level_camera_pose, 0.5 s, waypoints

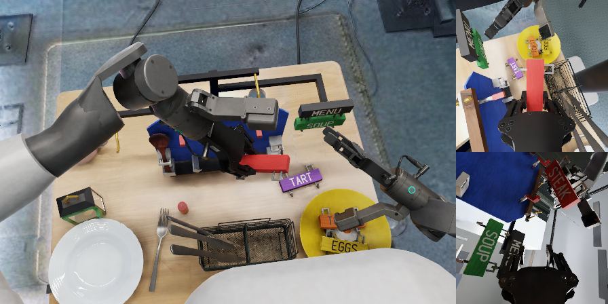R 194 653 284, -80 -24 55, -19 -77 -61, 41. L 44 658 234, 62 77 -17, -20 -6 -98, 30. Camera 912, 0 93 36, 100 0 0
R548663321420476555481423439041 L511664308562577483480494402030

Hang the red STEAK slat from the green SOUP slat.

R546659320417472548480435427042 L512650314572568485482496402000
